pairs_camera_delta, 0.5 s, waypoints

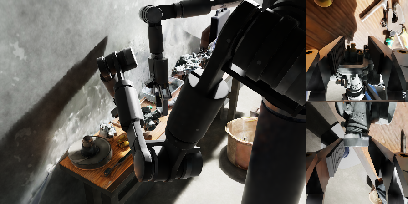R 33 30 1227, 9 94 32, -43 -26 86, 38. L -62 76 1225, 23 52 82, -37 -74 56, 37. Camera 774, 0 -84 -55

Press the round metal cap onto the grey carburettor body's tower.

R: position x=-2 y=+1 z=-3 rotation rx=+0.9 ry=+9.6 rz=+3.3 grip=-11 | L: position x=+0 y=-1 z=+0 rotation rx=+0.0 ry=-0.2 rz=-0.3 grip=-37
